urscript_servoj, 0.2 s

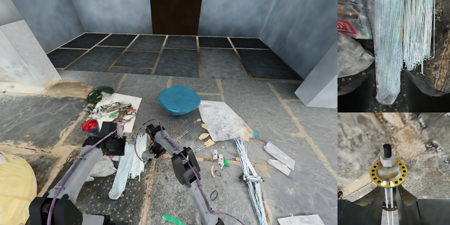R joints 35 141 125 -75 -2 -100, 408 3 42, -3 1 -100, 70 71 -1, 17. L joints -3 83 72 -50 -1 -2, 327 237 174, 48 0 -88, 0 -100 0, 44. Camera -44 -53 876, 70 2 -71, 3 -100 0
servoj([0.6185, 2.4579, 2.1747, -1.3057, -0.0292, -1.7501]) # right
rq_move(205) # right
servoj([-0.0439, 1.4554, 1.2614, -0.8768, -0.0204, -0.0396]) # left
rq_move(127) # left

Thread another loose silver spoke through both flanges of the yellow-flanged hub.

servoj([0.6339, 2.4915, 2.1660, -1.3080, -0.0227, -1.7431]) # right
rq_move(255) # right
rq_move(126) # left
